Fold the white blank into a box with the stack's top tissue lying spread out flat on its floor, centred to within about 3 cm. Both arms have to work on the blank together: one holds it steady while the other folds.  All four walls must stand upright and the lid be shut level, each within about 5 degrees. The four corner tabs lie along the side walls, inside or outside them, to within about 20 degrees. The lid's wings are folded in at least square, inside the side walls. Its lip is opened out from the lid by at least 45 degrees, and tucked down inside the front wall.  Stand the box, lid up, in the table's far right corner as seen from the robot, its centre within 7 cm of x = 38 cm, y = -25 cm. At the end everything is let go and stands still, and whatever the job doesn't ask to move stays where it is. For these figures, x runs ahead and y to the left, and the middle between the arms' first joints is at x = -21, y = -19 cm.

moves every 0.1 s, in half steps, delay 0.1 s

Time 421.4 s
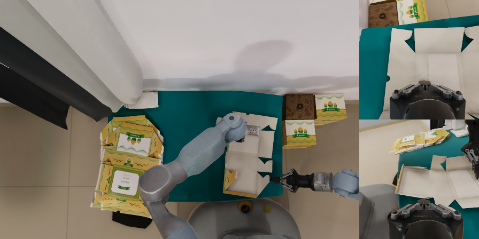C582 R590834233421562502516517597000e702718208 L573850283533594502485507401000e480753228

R454484511e490514514 L502508496
R450492507 L502508496
R450504501 L502508498
R452512499 L502508498
R470514497 L502508496
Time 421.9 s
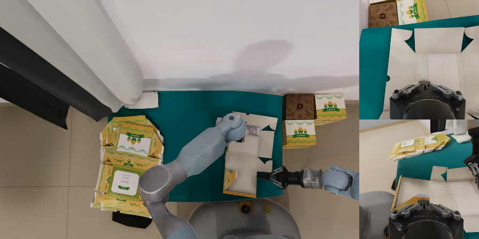C582 R578832235421561502515517597000e699721213 L573850283533594502485507401000e480753228

R486510498 L502508496
R498508500 L502508496
R500506500e502508496 L502508498
R530514495 L502508496
R560522491502500498500 L502508496
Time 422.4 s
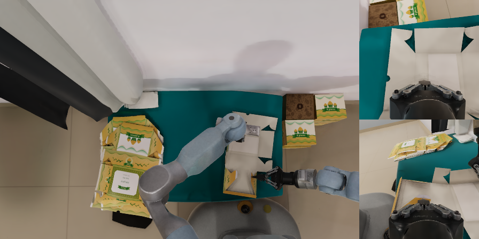C582 R577833234420561501514517598000e698722213 L573850283533594502485507401000e480753228

R568528490504502498500 L502508496
R566528488 L502508496
R570528488502500498500 L502508496
R568528492e525504453 L502508496
R564534501502502496500e519510460 L502508496
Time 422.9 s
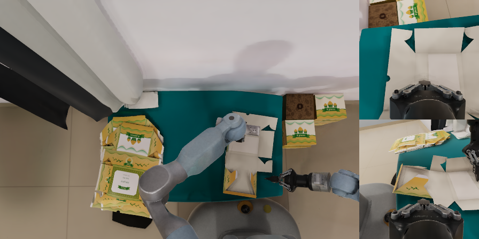C582 R593838232421561503514514598000e703722206 L573850283533594502485507401000e480753228

R564538511504502498500 L502508496
R558534511 L502508496
R535540533504502498500 L502508496
R511544552504502498500 L502508496
R499536552 L502508496
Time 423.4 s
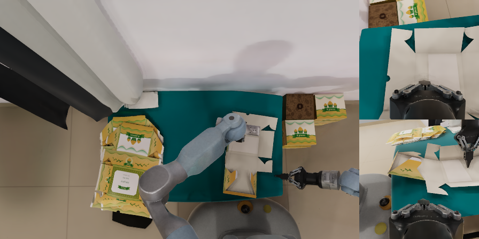C582 R603845237421561506515511598000e705724202 L573850283533594502485507401000e480753228

R479520532 L502508496
R454510513e486526514 L502508496
R466494505e498514498 L502508496
R492482502 L502508496
R500472508 L502508496
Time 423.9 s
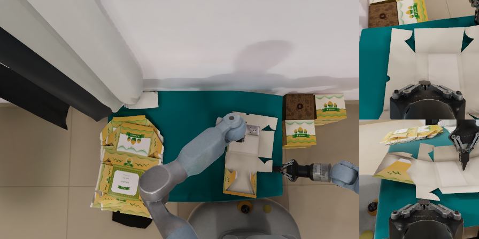C582 R597848243421562506516510598000e701728207 L573850283533594502485507401000e480753228

R488462512 L502508496
R476458515 L502508496
R474462513 L502508496
R468466513 L502508496
R462470513 L502508496
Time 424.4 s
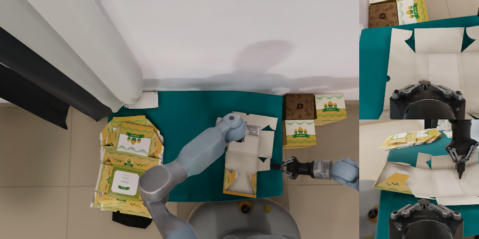C582 R593838247422562506516510598000e702725207 L573850283533594502485507401000e480753228

R470482509 L502508496
R480492502e498508498 L502508496
R494500500e502508494 L502508496
R498500496 L502508496
L502508496
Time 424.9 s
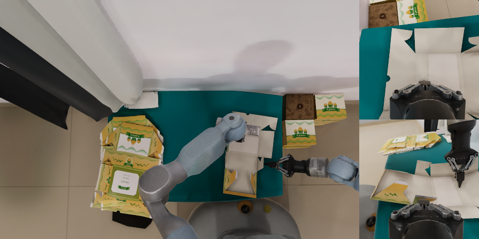C582 R589836248421562507516509598000e702725207 L573850283533594502485507401000e480753228

R500502498 L502508496
R500504498 L502508496
R500504498 L502508496
L502508496
L502508496
L502508496
R528512495506500498500 L502508496
R556522493510500498500 L502508496
R554524491506502498500 L502508496
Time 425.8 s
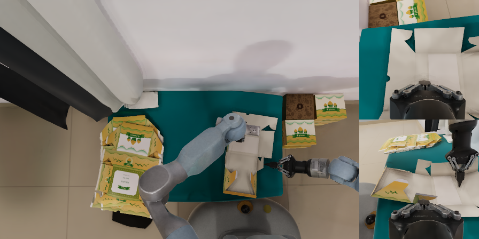C582 R593837247422562508515505599000e703725206 L573850283533594502485507401000e480753228

R550528507506502498500 L502508496
R555528523510500498500 L502508496
R550528519506502498500 L502508496
R531524535506502498500e498516498 L502508496
R519522556508500498500e490524508 L502508496
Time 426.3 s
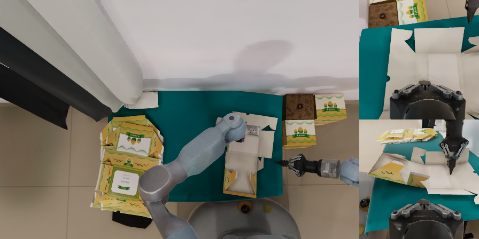C582 R603843251423562512516500599000e704726203 L573850283533594502485507401000e480753228

R513514556508500498500 L502508496
R505512556508500498500 L502508496
R495512562510500500500 L502508496
R495508554508500500500 L502508496
R477506529 L502508496
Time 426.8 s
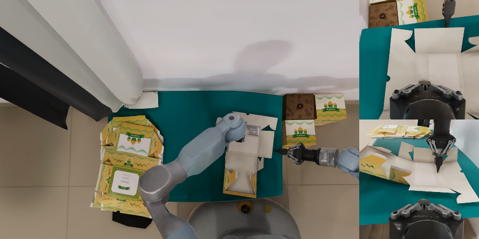C582 R604846264423562516515493599000e701730207 L573850283533594502485507401000e480753228

R452502513 L502508496
R462484505e498510498 L502508496
R494472498e514496480 L502508496
R494468502 L502508496
R468466503 L502508496
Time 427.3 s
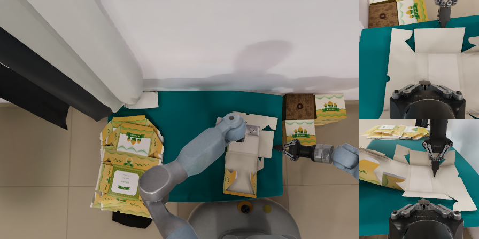C582 R599844267424563517515492598000e699732208 L573850283533594502485507401000e480753228

R458468505 L502508496
R468478505 L502508496
R480488502 L502508496
R482488504 L502508496
R484490502 L502508496
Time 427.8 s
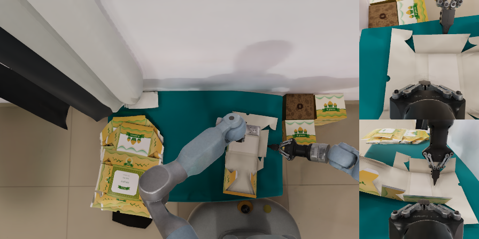C582 R593840268424562517515492599000e699731209 L573850283533594502485507401000e480753228

R484490502 L502508496
R488492502 L502508496
R488492504 L502508496
R488494504 L502508496
R490494502 L500508496
